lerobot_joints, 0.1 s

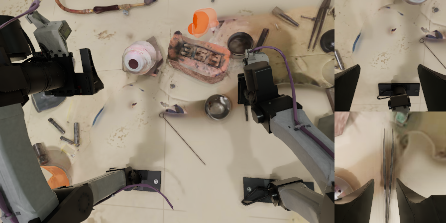R joints 18 86 44 -12 7 12, 329 -158 43, 60 6 -80, 8 -100 -2, 32. L joints 11 85 111 -87 6 10, 275 293 308, 49 -1 -87, -1 -100 0, 87. Camera 110 -29 732, 21 21 -96, 5 -98 -21
{"right_j1.pos": 18.2, "right_j2.pos": 85.7, "right_j3.pos": 44.3, "right_j4.pos": -11.9, "right_j5.pos": 7.4, "right_j6.pos": 11.6, "right_grip.pos": 37, "left_j1.pos": 11.1, "left_j2.pos": 85.2, "left_j3.pos": 111.4, "left_j4.pos": -87.5, "left_j5.pos": 5.7, "left_j6.pos": 10.1, "left_grip.pos": 100}

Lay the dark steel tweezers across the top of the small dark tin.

{"right_j1.pos": 19.5, "right_j2.pos": 87.1, "right_j3.pos": 43.2, "right_j4.pos": -8.8, "right_j5.pos": 9.4, "right_j6.pos": 13.8, "right_grip.pos": 36, "left_j1.pos": 11.1, "left_j2.pos": 85.2, "left_j3.pos": 111.4, "left_j4.pos": -87.5, "left_j5.pos": 5.7, "left_j6.pos": 10.1, "left_grip.pos": 100}
